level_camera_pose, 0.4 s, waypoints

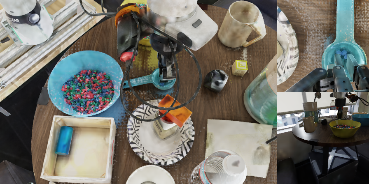R 61 529 310, 1 99 -12, -5 12 99, 15. Camera 567, 0 89 45, 100 0 0
R515632328501599488495512599015

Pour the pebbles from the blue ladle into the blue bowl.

R510624327508599491495510599042
